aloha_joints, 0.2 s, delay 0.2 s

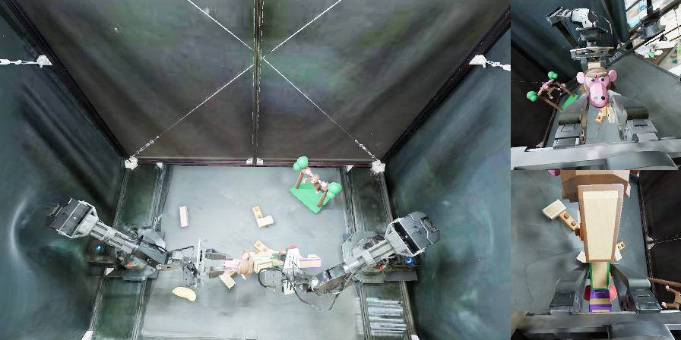R joints 27 -4 27 -51 57 48, -45 -73 171, 45 54 -71, 86 -8 50, 31. L joints -22 -21 59 -38 -36 61, -67 81 228, -3 -99 -13, -86 9 -51, 29. Camera -223 8 1241, 45 -1 -89, 1 -100 2
[-0.382, -0.358, 1.022, -0.661, -0.632, 1.058, 0.47, 0.464, -0.068, 0.472, -0.892, 1.003, 0.846, 0.50]

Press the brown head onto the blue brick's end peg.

[-0.379, -0.342, 1.004, -0.671, -0.641, 1.054, 0.00, 0.467, -0.067, 0.473, -0.894, 1.002, 0.849, 0.00]
